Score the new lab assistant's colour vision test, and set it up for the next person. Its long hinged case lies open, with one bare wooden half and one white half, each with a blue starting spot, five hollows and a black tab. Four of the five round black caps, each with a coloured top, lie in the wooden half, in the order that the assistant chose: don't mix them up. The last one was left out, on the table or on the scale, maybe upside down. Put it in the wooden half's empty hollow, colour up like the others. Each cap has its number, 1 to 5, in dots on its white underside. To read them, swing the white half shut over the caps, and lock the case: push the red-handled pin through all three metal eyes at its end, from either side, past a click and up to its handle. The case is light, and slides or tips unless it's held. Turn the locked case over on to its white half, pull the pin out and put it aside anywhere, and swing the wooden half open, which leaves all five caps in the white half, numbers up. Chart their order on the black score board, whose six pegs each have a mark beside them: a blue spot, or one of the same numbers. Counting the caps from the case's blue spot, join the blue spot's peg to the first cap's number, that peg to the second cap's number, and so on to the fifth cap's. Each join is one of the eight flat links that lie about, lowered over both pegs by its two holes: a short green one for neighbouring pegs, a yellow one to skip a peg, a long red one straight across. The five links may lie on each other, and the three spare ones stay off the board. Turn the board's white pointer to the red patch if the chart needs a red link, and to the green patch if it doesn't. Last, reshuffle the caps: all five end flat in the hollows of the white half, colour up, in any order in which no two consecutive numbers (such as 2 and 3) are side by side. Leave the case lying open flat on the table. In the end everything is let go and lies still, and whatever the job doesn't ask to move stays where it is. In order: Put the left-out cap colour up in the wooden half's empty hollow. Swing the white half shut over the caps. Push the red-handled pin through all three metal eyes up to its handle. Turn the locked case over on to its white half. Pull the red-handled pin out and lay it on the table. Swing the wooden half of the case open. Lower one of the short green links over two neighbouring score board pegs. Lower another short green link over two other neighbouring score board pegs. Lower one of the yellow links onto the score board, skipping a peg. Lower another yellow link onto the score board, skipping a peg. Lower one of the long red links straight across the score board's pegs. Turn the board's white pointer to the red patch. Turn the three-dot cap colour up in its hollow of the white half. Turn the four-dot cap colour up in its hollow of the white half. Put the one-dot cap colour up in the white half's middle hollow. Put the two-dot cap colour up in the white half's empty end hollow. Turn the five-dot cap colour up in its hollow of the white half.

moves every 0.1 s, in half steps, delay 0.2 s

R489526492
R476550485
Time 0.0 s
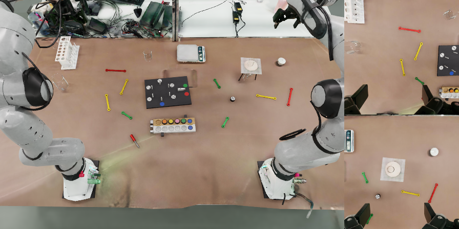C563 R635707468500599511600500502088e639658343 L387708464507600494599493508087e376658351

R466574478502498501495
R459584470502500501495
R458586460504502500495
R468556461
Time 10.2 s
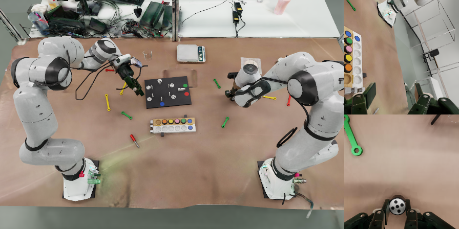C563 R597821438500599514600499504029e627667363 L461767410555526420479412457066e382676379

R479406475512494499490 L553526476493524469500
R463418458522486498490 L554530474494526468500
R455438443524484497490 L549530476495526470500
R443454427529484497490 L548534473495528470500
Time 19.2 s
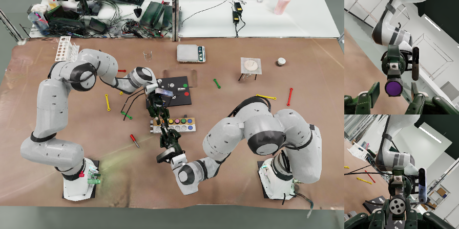C563 R489783374462491592567429520029e575688331 L489782374528501404433429480047e398698393

L499500502498500499471
L499500502498500499471
L499500502498500499471
hold
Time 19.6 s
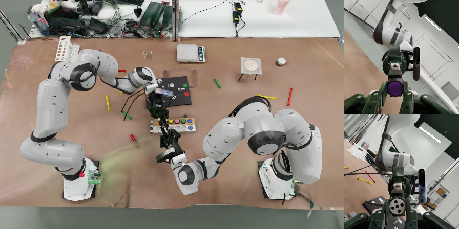C563 R489783374462491592567429520029e575688331 L489782374529501404433429479029e398698393

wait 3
R502500501502500501527
R502500501502500501527
R502500501502500501527
R500500500500500500521
R500502500500500500508
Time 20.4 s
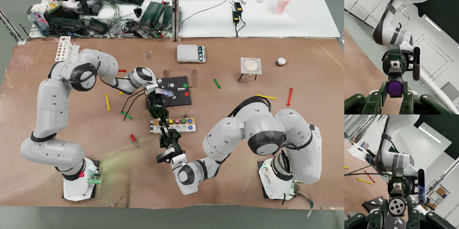C563 R489782374463491592567429520042e575688331 L489782374529500404433429480029e398698393

L501496503
L501496503
L502496501
hold
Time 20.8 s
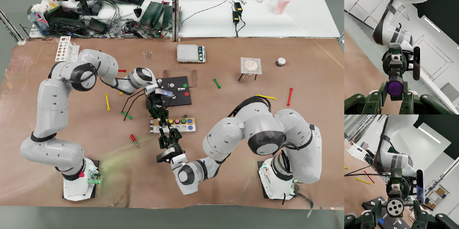C563 R489782374463490592568429520056e575688331 L489782374529500404432429480029e398699393

hold
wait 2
R505502482494506499500 L495500513
R510502463487512495500 L492500528
R532498465475518496500 L486508540511498508490
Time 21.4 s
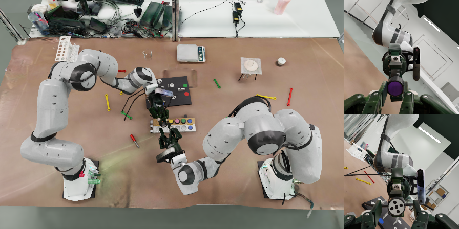C563 R490782374463491592568429520056e575687331 L489782375529500404432429480029e398698393

R545490474463522497500 L481520549523494516490
R557482507461520498500 L479528541529492522490
R566478537458514498500 L479532527536494526490
R573478554462510498500 L477526513538494527490
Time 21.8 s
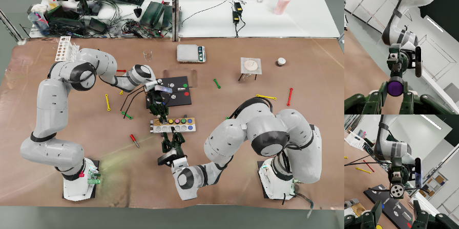C563 R496784369473501596569431521056e577685330 L489782380532503405434429475029e397698393

R585480562464508499500 L474526502538496527490
R589480558463508501500 L472528497540496528490
R587480550465506502500 L471530496540496528490
R587478545465506502500 L470532498539494529490
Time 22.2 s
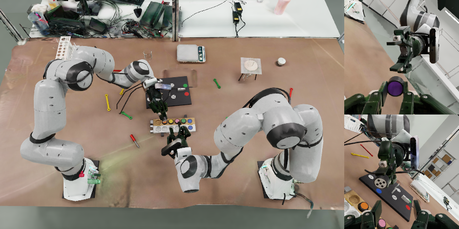C563 R505783376481520596572436528056e588675333 L490785385536518408441428463029e396692390

R589476546465508502500 L469532499539494529490
R585474544468506501500 L466530500539494529490
R584472546468506501506 L465530502539494529490
R586474547468506501506 L466530505539494529490
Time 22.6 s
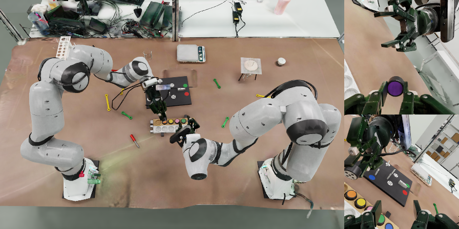C563 R516783383486535592574442534056e600666333 L489788385537533413449429451029e396685385

R584474546468506501506 L466528505538494527490
R583474548468508501500 L468526506540494528490
R585472549468508501500 L465526507540494528490
R580474546470506502500 L465524507537494528490
